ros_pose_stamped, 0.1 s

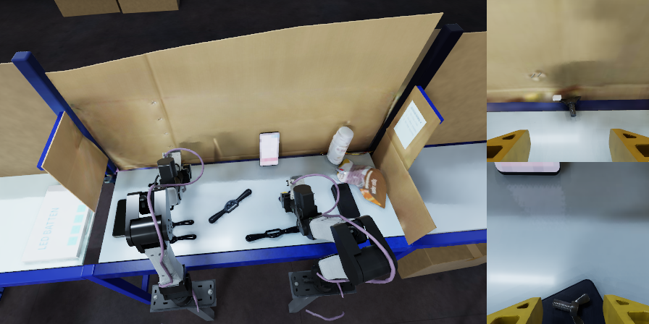R 318 -178 37, 80 7 -59, 9 -100 -1, 37. L 464 255 61, 84 0 -55, 0 -100 0, 49. Camera -158 28 970, 57 -3 -82, -8 -100 -2
right_pose: {position: {x: 0.3176, y: -0.1778, z: 0.0371}, orientation: {x: -0.891, y: -0.037, z: -0.451, w: 0.022}}
right_gripper: {position: 0.0373}
left_pose: {position: {x: 0.4644, y: 0.2552, z: 0.0607}, orientation: {x: 0.879, y: 0.001, z: 0.476, w: 0.000}}
left_gripper: {position: 0.0489}

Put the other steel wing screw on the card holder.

right_pose: {position: {x: 0.3149, y: -0.1828, z: 0.0779}, orientation: {x: -0.894, y: -0.034, z: -0.446, w: 0.017}}
right_gripper: {position: 0.0379}
left_pose: {position: {x: 0.4645, y: 0.2552, z: 0.0607}, orientation: {x: 0.879, y: 0.001, z: 0.476, w: 0.000}}
left_gripper: {position: 0.0494}
